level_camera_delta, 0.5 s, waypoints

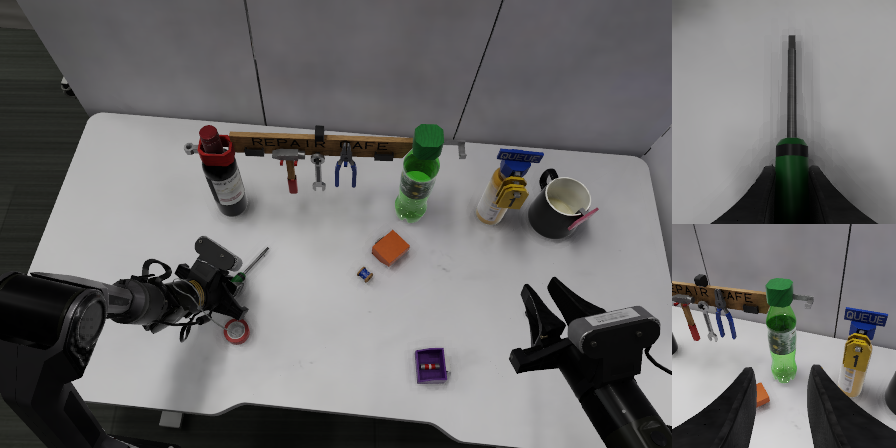R 241 590 213, -26 28 93, 97 5 25, 26. L -188 919 349, 34 82 45, 81 -1 -59, 17. Camera 938, 0 89 46, 100 0 0

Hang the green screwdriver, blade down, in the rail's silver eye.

R500500500500500500501 L500462500501501500489
